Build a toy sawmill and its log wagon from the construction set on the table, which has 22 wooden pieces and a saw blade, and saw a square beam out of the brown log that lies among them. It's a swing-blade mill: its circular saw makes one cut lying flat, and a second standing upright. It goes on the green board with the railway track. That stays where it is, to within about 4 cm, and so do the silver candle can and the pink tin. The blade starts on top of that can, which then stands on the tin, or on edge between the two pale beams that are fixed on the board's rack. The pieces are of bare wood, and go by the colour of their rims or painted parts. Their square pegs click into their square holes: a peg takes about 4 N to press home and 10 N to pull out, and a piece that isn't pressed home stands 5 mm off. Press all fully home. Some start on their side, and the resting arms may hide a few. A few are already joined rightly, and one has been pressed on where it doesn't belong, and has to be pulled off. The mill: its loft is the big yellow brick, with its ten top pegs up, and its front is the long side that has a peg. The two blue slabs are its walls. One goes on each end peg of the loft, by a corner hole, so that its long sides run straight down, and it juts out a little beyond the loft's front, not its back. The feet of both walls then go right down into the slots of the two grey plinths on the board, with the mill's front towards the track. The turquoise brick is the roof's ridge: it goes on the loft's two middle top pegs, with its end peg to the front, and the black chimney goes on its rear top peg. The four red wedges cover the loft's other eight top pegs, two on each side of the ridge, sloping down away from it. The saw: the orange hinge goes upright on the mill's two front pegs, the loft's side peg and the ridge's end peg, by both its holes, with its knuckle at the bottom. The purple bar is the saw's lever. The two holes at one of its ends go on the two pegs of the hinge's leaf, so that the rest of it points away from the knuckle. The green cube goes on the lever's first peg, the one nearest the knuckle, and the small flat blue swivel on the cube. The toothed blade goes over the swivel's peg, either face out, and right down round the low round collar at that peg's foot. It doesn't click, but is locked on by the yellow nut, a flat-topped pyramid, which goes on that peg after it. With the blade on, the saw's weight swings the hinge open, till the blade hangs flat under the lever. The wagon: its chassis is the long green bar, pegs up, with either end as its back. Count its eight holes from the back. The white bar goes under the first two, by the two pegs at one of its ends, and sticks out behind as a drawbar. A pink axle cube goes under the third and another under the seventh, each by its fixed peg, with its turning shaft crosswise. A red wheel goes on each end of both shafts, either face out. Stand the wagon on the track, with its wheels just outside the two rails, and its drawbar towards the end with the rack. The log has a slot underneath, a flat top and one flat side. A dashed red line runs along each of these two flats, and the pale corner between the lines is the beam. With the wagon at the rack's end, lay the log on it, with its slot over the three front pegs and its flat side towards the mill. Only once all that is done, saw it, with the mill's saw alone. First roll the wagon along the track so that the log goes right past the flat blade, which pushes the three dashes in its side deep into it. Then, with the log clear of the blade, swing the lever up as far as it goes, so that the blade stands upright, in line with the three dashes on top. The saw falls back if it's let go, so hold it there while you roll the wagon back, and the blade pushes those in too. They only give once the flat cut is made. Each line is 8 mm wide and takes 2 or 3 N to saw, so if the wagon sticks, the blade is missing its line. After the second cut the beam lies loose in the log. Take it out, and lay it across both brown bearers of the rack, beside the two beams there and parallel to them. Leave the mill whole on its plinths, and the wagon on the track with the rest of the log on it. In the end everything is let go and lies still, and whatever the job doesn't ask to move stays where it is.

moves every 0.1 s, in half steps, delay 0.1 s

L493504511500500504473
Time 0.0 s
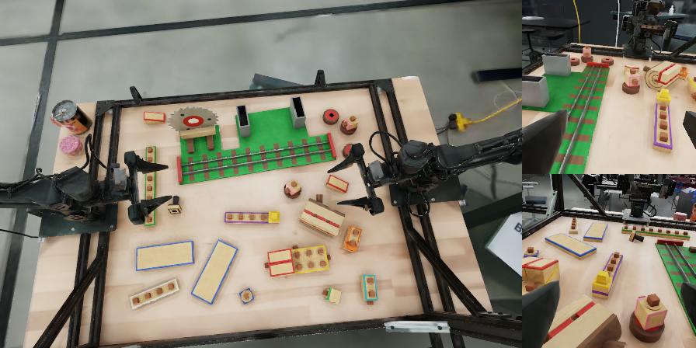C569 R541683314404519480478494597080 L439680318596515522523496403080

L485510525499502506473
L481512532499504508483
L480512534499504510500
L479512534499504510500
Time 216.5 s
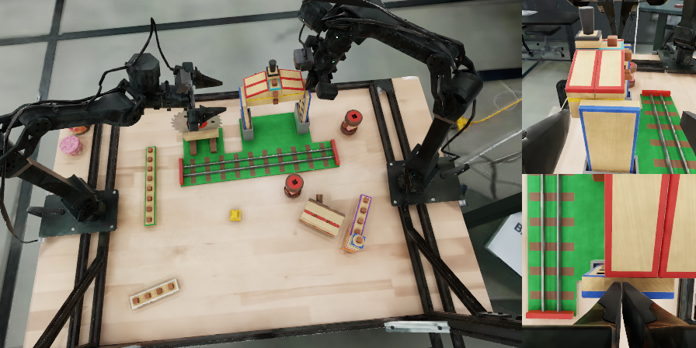C569 R528671381470595494488502599000 L473665372596523516516501401076

R511526495493500491500
R515528495495502489500 L515502512498502500500
R519530496495502485500 L530502523
R517530496493502487500 L524500517
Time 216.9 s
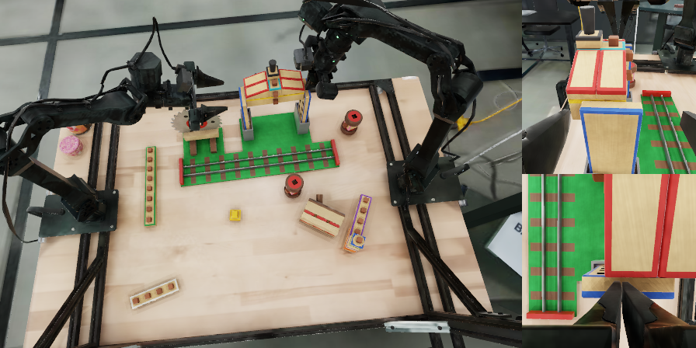C569 R528671381470595494488503599000 L474666372596524515516501401076

R517530496493502487500 L521500514498502500500
R521530494493502487500 L522502516498504500500
R520532496493502487500 L522500520
R519532494495502487500 L513500511
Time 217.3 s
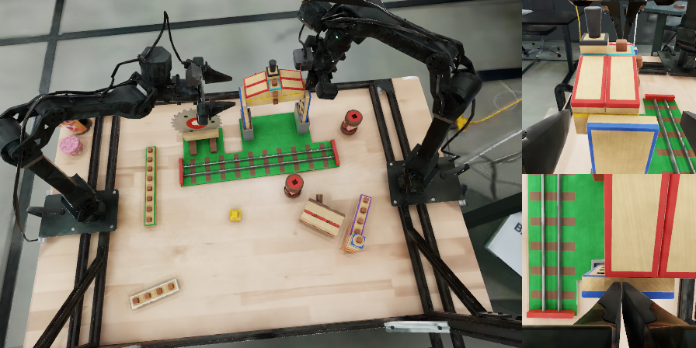C569 R528671381471595494488503599000 L480666377596524513514499401076

R521532494495502487500 L511500509498502500500
R523534494493502487500 L511502509
R523534494493500487500 L511500509
R524536496493502487500 L509500507
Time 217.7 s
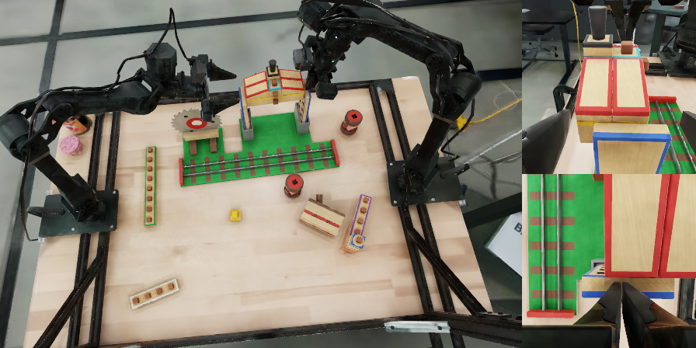C569 R528671381471596494488503599000 L482666378596524512512499401076

R523536494493502487500 L509500507498502500500
R523536494495502487500 L507500507
R525536494495502487500 L508500505
R525536494493502487500 L508500505
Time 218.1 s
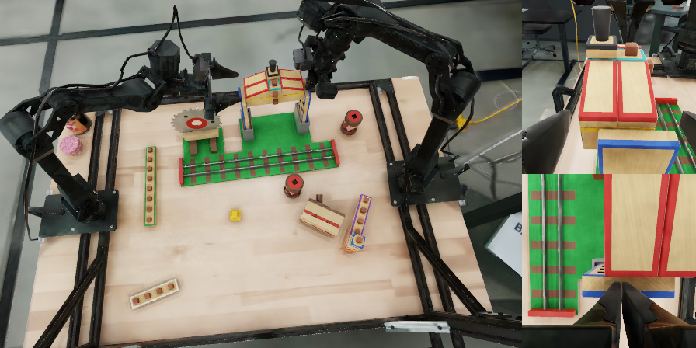C569 R528671381472596494488503599000 L484667380597524511512498401076

R525536494493500487500 L504500504
R525536494495500487500
R523536494495502487500
R523538494493502487500
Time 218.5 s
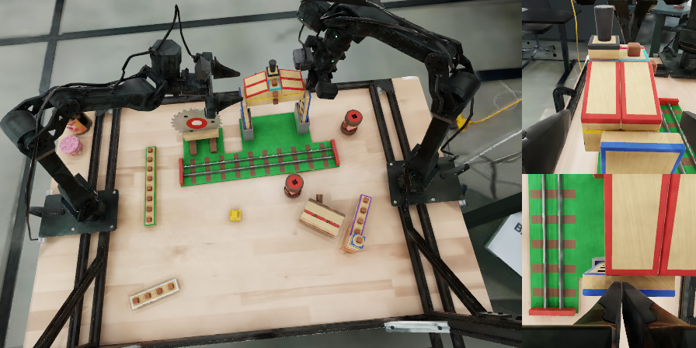C569 R528671381472596494488503599000 L484667380597524511512498401076

R523536494493500489500
R525536494495502489500
R525538494495502487500
R523536494493502487500
